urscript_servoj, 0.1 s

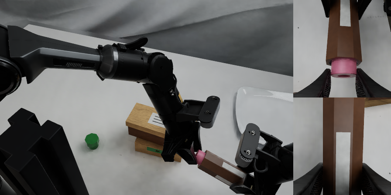R joints 1 78 -35 34 53 -101, 199 -194 115, 6 45 -89, 99 -14 -1, 42. L joints -41 112 -79 -37 52 68, 214 -89 135, -15 -51 -85, -99 12 10, 29. Camera -100 -86 616, 66 23 -72, 32 -95 0
servoj([0.0175, 1.3647, -0.6027, 0.5950, 0.9257, -1.7707]) # right
rq_move(148) # right
servoj([-0.7088, 1.9470, -1.3765, -0.6455, 0.9009, 1.1883]) # left
rq_move(180) # left

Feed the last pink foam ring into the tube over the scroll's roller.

rq_move(176) # right
servoj([-0.7214, 1.9642, -1.3994, -0.6440, 0.9016, 1.1761]) # left
rq_move(207) # left
